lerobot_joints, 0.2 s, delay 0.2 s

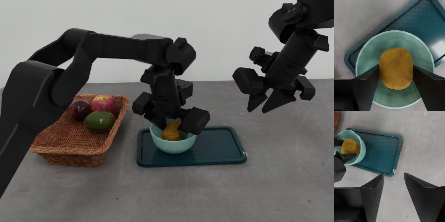R joints 6 105 89 -56 -15 -4, 401 -214 132, 25 29 -92, 25 -94 -23, 37. L joints -37 138 121 -55 0 0, 434 -22 52, 25 -18 -95, -61 -80 -1, 50. Camera -210 29 458, 88 -5 -47, -5 -100 0
{"right_j1.pos": 6.4, "right_j2.pos": 105.4, "right_j3.pos": 88.7, "right_j4.pos": -56.5, "right_j5.pos": -15.2, "right_j6.pos": -4.2, "right_grip.pos": 43, "left_j1.pos": -36.9, "left_j2.pos": 138.0, "left_j3.pos": 120.9, "left_j4.pos": -54.6, "left_j5.pos": -0.5, "left_j6.pos": 0.3, "left_grip.pos": 58}

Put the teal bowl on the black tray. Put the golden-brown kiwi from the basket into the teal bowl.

{"right_j1.pos": 6.4, "right_j2.pos": 105.4, "right_j3.pos": 88.7, "right_j4.pos": -56.5, "right_j5.pos": -15.2, "right_j6.pos": -4.2, "right_grip.pos": 43, "left_j1.pos": -36.9, "left_j2.pos": 138.3, "left_j3.pos": 119.1, "left_j4.pos": -52.6, "left_j5.pos": -0.5, "left_j6.pos": 0.4, "left_grip.pos": 42}
